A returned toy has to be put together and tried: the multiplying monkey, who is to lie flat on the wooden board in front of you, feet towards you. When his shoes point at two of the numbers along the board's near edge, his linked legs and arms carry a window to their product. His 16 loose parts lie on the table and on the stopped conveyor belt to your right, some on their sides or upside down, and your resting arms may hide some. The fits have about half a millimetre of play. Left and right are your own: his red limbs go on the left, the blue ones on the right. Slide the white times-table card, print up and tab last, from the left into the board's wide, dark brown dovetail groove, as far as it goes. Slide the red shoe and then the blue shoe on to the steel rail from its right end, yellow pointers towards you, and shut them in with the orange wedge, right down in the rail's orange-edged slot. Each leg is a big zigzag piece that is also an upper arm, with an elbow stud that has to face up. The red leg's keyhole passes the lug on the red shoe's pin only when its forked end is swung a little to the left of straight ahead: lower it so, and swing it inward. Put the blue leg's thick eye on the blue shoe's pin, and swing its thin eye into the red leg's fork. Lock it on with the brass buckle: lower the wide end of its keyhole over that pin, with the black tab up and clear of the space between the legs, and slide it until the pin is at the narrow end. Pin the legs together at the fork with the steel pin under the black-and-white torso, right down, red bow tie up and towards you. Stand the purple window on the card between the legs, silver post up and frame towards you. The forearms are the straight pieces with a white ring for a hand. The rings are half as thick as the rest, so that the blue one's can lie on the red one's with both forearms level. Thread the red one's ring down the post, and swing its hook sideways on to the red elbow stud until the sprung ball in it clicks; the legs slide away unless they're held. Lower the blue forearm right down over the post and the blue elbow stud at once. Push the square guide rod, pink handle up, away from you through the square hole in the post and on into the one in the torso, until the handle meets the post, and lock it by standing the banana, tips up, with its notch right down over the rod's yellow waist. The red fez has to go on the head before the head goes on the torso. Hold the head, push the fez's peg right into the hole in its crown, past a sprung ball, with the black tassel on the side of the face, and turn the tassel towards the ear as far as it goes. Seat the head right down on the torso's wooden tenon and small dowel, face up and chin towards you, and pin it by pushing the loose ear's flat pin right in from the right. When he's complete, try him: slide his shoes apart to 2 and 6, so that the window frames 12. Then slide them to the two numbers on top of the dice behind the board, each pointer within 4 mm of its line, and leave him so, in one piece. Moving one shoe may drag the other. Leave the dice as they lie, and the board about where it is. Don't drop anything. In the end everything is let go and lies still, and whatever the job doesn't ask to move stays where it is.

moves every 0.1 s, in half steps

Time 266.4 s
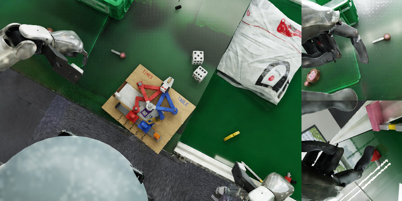C574 R602795250527592473573499569053e555733183 L438749347502595469420483442038e363705311

hold
hold
R504510498499500498494
R505518496501500497494
R505520497
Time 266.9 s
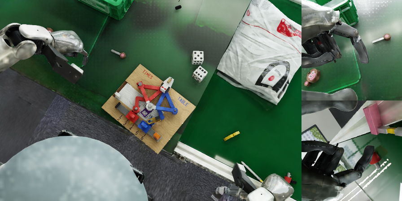C574 R603798249528592473573498568052e555733184 L438749347502595469420483442038e363705311

R504516498499500498500
R503508501
R502506504
R504508503
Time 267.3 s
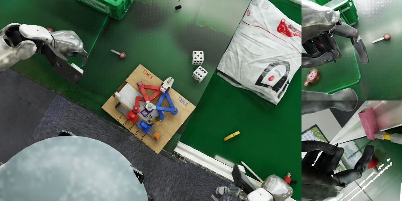C574 R604800249528592472573498568052e555733185 L438749347502595469420483442038e363705311

R503508501
R503508501
R502508504
R500504504502500499460
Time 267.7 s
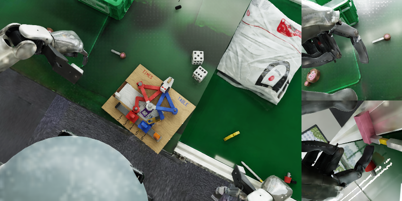C574 R604802248528592472573498568044e555733185 L438749347502595469420483442038e363705311

R500500504502500499460
R501500502502500499469
R501500502500500500469
R501500502500500500469
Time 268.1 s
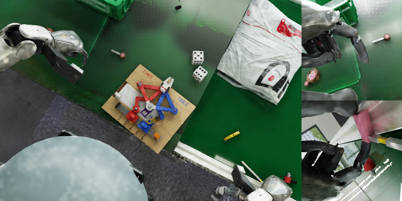C574 R604802249528592473573498568036e555733186 L438749347502595469420483442038e363705311

hold
hold
hold
hold
R500480500 L524492486509500491494
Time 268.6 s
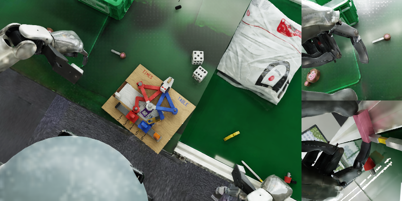C574 R604801249528592473573498568036e555733185 L438748347503596471420485441038e363706311

R500462500 L550484471518500482494
R503464496 L550488465514502482500
R486466511505500506490 L548490466512502483500
R467462529511498514490 L557486466517500481500
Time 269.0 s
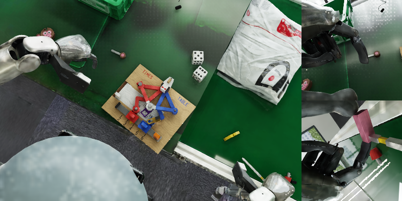C574 R602793252525594476573498569036e555733183 L449745342515597483420502441038e364710307

R469468528511498513490 L551488467514500482500
R464476531511498514490 L545488469512500483500
R455478540515498517490 L550486469516500483500
R453478545518496518490e469514515 L552486466515502481500
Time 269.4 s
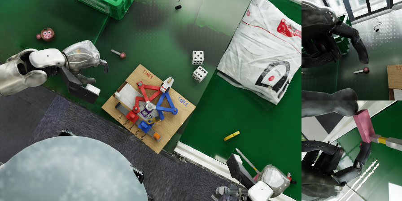C574 R594788259515598486571499570036e553734184 L459742336527596495421519442038e366715304

R453478545516496519490e467514518 L551488464514502482500
R449478547517498521490 L552486466514500482500e519518489
R452476548519498520490 L554486465514500482500e520518490
R456474546518498518490 L552486466515502481500
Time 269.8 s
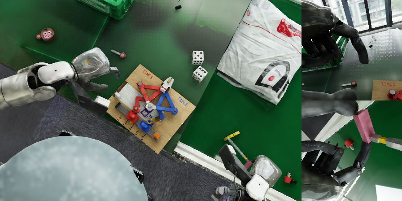C574 R584783269502600498570500571036e547736187 L469739330539592506425536445038e370719301

R454474547517498521490 L554482465515502480500
R454474547517498521490 L552486466514500482500
R453472545516498519490 L552484466515500481500
R450472544517496521490 L554484465515502481500
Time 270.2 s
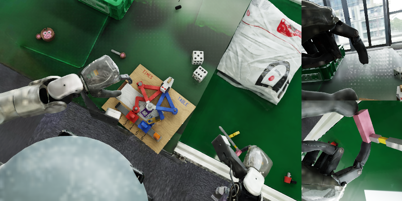C574 R574778278487599509568502573036e543737192 L480735324551584517430552451038e376724298

R456474541517498521490 L551488467514500482500
R457472541514498520490e469506528 L553486468514500482500
R451468541515498522490e466506532 L556486464515500481500
R453470541515500522490 L551486468514500482500
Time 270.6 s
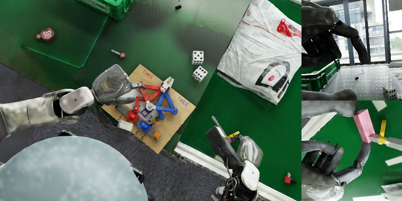C574 R565773286472594519567505574036e538738197 L490732318561574527438566458038e384728294

R454472538513498523490 L529494482505502491500
R450468540514498524490 L508498494
R455470535515500522490
R454468533513500523490
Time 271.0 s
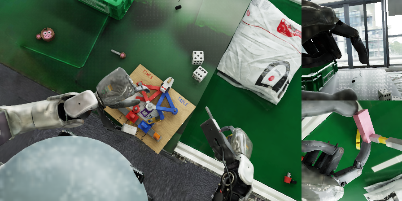C574 R555767293457586527565508575036e533738202 L493732316563573527439568459038e386729293

R450466535512498525490
R458468532512498521490
R457470530510500522490
R450466531511500528490
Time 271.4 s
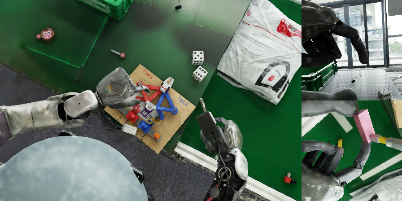C574 R546760300444575534563513577036e528738206 L493732316563573527439568459038e386729293

R456470528510500524490e489498514
R458470527509500522490e493498512
R457466525508500525490
R462470523507500523490
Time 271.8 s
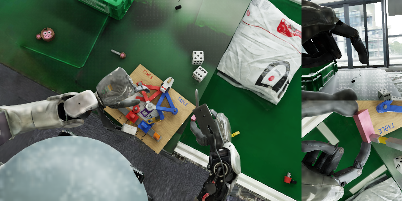C574 R537754305431562538560519578036e524737210 L493732316563573527439568459038e386729293

R458468523505500524490
R474480515503500516490e500498504 Le501504493
R467472518505498520490e500498504
R478482510501500515490
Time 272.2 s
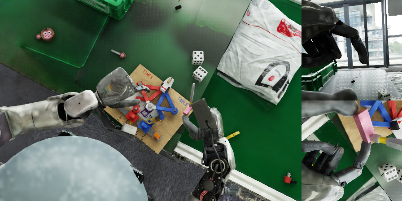C574 R531749308424552539557525578036e522736212 L493732316564572527439568459038e386729292

R486488507502500508490e504500500 Le499500498
R474480510502500519490
R483486506500500513490e503500501 Le499500498
R491492504e513502496 Le499500498
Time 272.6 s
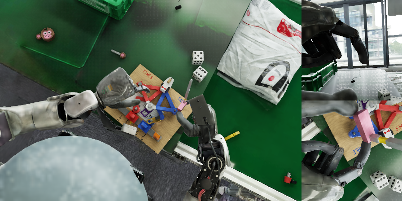C574 R525745311419543540554530579036e521736213 L493732316563572527439568459037e386729292

R480484510502500514490
R479484508501500515490
R487490506501500506490e510502497 Le499500498
R476486510500500518490e506500499
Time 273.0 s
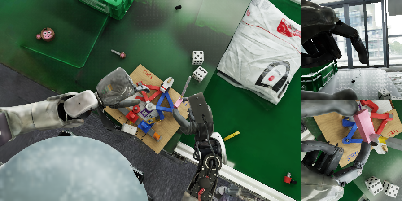C574 R522743312415535540551534579036e522736213 L493732316563572527439568459037e386730292

R481492507498500514490e506500499 Le499500498
R468484511499500521490
R479490508499500516490e501500502 Le500500500
R467490509497500521490
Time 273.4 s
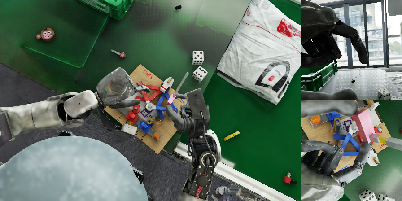C574 R516740314411523540546542578036e521736214 L493732316563572527439568459037e386730292

R461492510493500528490
R466492508495500522490
R471500505494500520490e514502498
R470504506491500522490e548508490
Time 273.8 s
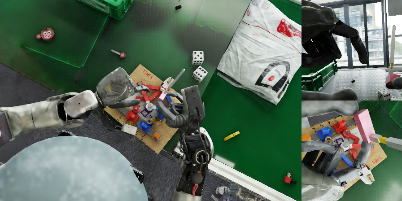C574 R508738316408507540537553576036e520735215 L493732316563572527439568459037e386730292

R475510503490498516490
R496510500494498505490e543502497
R492504502496500506490
R489504501496500511490
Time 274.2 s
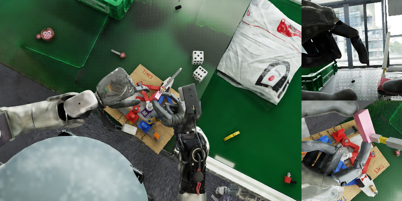C574 R505739317408503539533559574036e528736215 L493732316563572527439568459037e386730292

R485502501497500512490e516500501
R487502502495500509490e525500501
R494504501495500504490
R494502501498500505490
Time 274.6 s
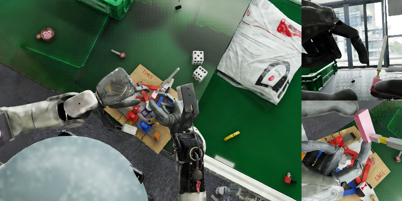C574 R502740317408498539529563572036e530735215 L493732316563572527439568459037e386730292

R489502501497500508490e520498504
R487502502497500508490e527496505
hold
R504502500
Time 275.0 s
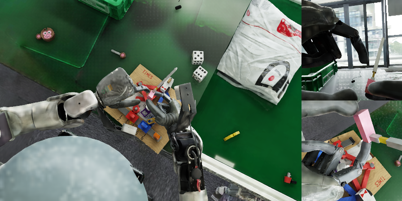C574 R500740318408494539526565572036e532735216 L493732316563572527439568459037e387730292

hold
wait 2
L510508502500498500493
L518516505500498500493
L520516506
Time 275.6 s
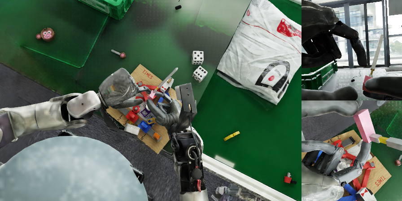C574 R501740318408494539526565572036e533735216 L495734317563573527440568459030e388730292

L515510504
L512506503
L511506504498500501500
L509508505
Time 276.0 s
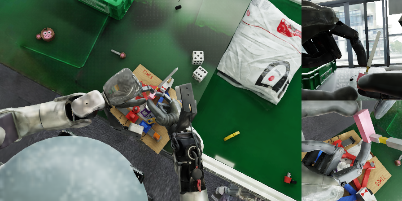C574 R501740318408494539526565572036e533735216 L497735318563573527439568458030e391730292

L508508503
L508506503
L508506503
L505504502
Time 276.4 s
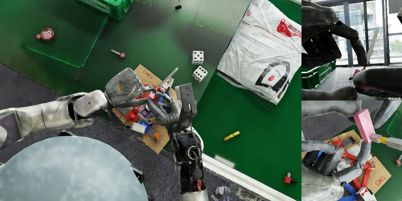C574 R501740318408494539526565572036e533735216 L498737318563573527439567458030e392730292

L502502499500498500472
L502500499502498499472
L500500500500500500493
L500500500500500500493
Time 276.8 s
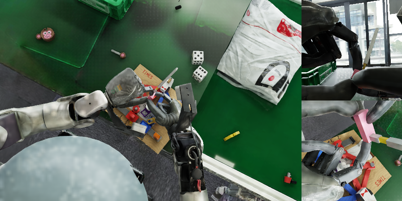C574 R501740317408494539526565572036e533735216 L499737318562573528440568458011e393731292

L500500500500500500493
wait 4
R500500500500500500518
R500500500500500500518
R500500500500500500514
R500500500500500500505
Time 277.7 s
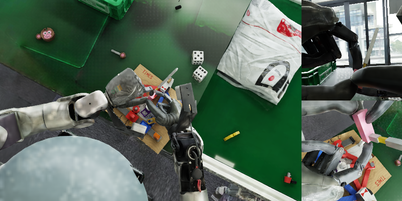C574 R501740317408494539526565572044e533735216 L499737318562573527440568458011e392731291

hold
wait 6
R511500495 L480518485491498495493
R522500491 L461534470485494492493
R530504488e544498490 L450550460480494494493
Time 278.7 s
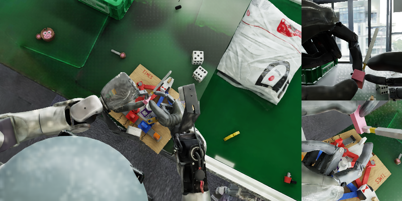C574 R503740316408493539526565572044e535735215 L494741315565572524444567452011e388732288

R518506491e546496493 L470532475488496497493
R535506485501496493500 L471532476479498503493
R549504478501494493500 L463538469467500505493
R559510471502490481494 L457544467462504509493
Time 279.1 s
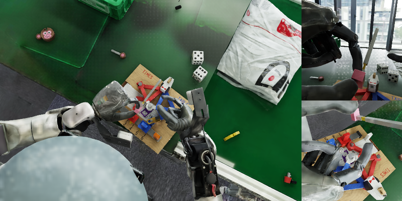C574 R510741313407497536526563573044e545734212 L487748309564576511443556440011e382732283

R557512466503484470494e591474485 L464536471463506511493
R557512466503482465500e600466487 L470530475465504510493
R565512469505480464500 L473528475466506512493
R560510469506480466500 L473528477464506513493
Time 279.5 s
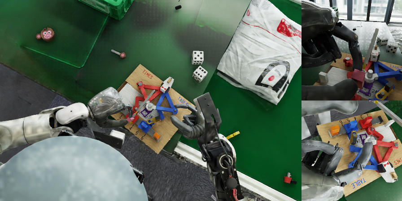C574 R521743306404518522529555578044e561728209 L481754304557581487436533430011e377731281

R558512468505482464500 L475524481466506512493
R555510467505480464500e573454489 L474526479466506512493
R556510469504480467500e571448490 L474524479466506512493
R563508470505482464500 L475530481466506512493e489492514
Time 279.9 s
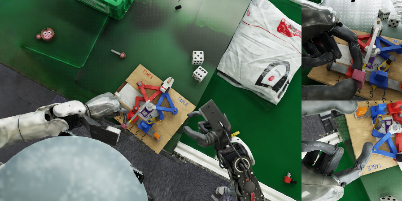C574 R531746299409540509529545584044e574720206 L476759299549579464431509428011e374730282

R560508469505482464500 L478538482466506512493e492492515
R555510467504480467500 L484546490480504510493
R555510467504480467500 L494548496493502503493
R555510467504480467500e540456485 L500528496
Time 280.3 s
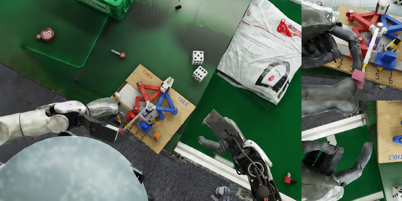C574 R542748292421561498526536590043e581713203 L473768298544577453430497429011e374730284

R555508467504480467500e537456484 L502508495
R558508468505482464500
R556508469506482466500
R554510465504480467500
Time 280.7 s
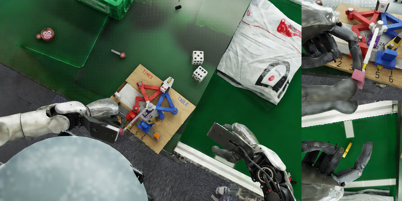C574 R553751285439579491520526594043e587706200 L473768298544576453430497429011e374730283

R554510465504480467500
R532504480502488481500
R527504482501492484500
R532506478501488479500
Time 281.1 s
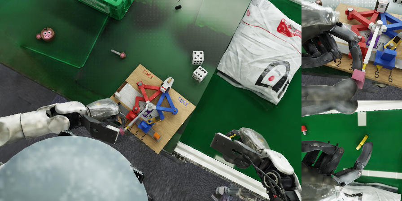C574 R560752280454588487514522597043e590702197 L473768298544576453430497429011e374730283

R533506477501488479500
R519502489501494488500
R515504490500494491500
R516504488502492490500
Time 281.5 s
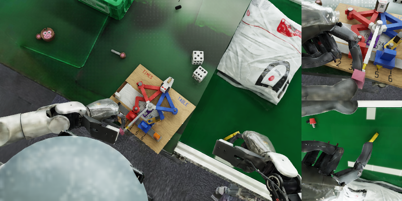C574 R564753278462592486511520597043e591700196 L473768297544576453430496429011e374730283

R516504488500494491500
R514502491500496491500
R512502492501496493500
R510502493499496494500
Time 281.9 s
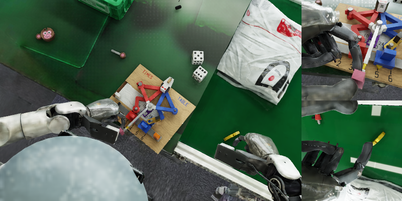C574 R567753276469594485509518598043e592699194 L473768297544576453430496429011e374730283

R510502493499496494500
R510502493502496495500
R510502493500496496500
R505502496
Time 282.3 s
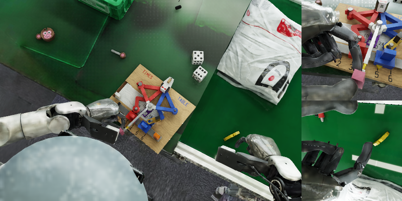C574 R568754275472595485507518598043e592698194 L473768297544576453430496429011e374730283

hold
hold
hold
L502502504
L504502505
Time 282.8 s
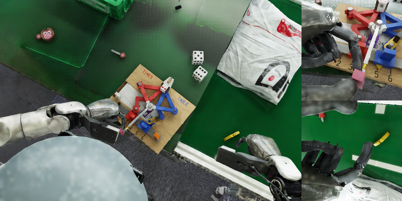C574 R568754275473595485507518598043e592698194 L473768298544576452430496429011e375730283

L506502508
L506502508
L505502506
L504500505
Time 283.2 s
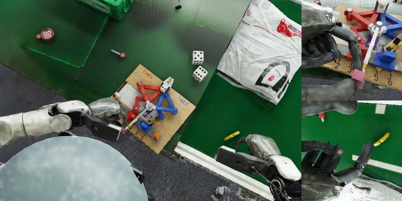C574 R569754275473595484507518598043e592698194 L475769299544576453430497429011e376730284

L504500505
L505500506
L505500506
L504500505
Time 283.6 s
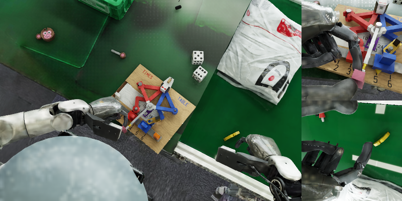C574 R569754275473595484507518598043e592698194 L475769299544576453430497429011e377730284

L504500505
L505498506
L505498506
L505498506
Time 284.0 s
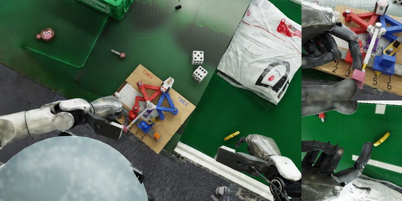C574 R569754275473595484507518598043e592698194 L476769300544576453430496429011e378730285

L504498505
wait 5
L502500499
L504500498500496500493
L504500498501494502493
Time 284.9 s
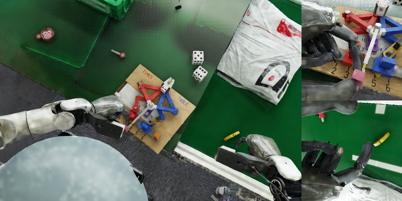C574 R569754275473595484506518598043e592698194 L477769301544576453431496428011e378731285

L505500496501494502493
L505500496
L505500497500494500493
L505500497500494500493
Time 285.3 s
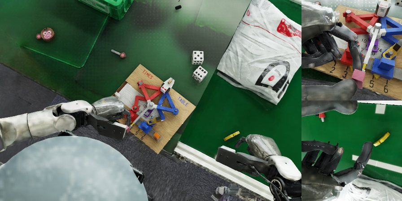C574 R569754275473595484506518598043e592698194 L478769300546577455433496426011e379731283

L505500496500494500493
L503500496503494501493
L505500496
L502500499
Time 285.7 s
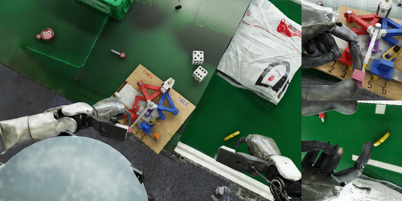C574 R569754275473595484506518598043e592698194 L479769300547577457436496424011e380732282

L501500502
L500500504500504500493
L498500505
L497500508500504500493
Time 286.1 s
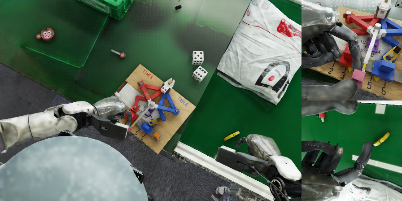C574 R569754275473595484506518598043e592698194 L479768300546577456434496425011e380732283

L496502506
L501500506
L502500504
L504500505500498500493
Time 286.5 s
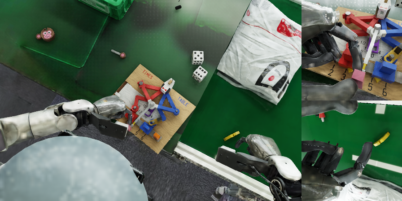C574 R569754275473595484506518598043e592698194 L479768301546577456434496425011e380732284

L506502504
L504500503
hold
hold
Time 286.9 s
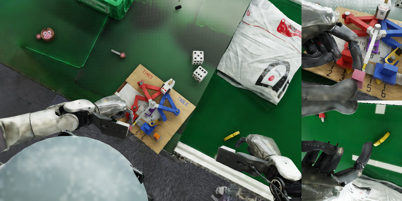C574 R569754275473595484506518598043e592698194 L480769301546577456434496425011e381732284

hold
L496500497
L493500495
L494502496
L496502497
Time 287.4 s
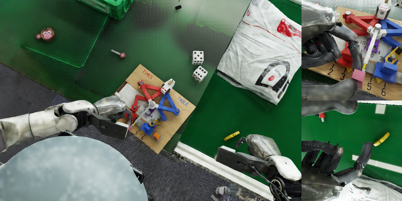C574 R569754275473595484506518598043e592698194 L480768301546577456434496425011e380732283

hold
hold
L500502500501496502493
L504502498
L507500497500496500493
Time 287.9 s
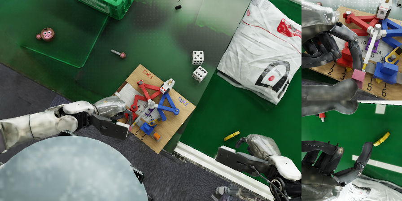C574 R569754275473595484506518598043e592698194 L480769301546577457436496424011e381732283

L507500497
L506500495500496500493
L505500497500494500493
L504500498499498498493
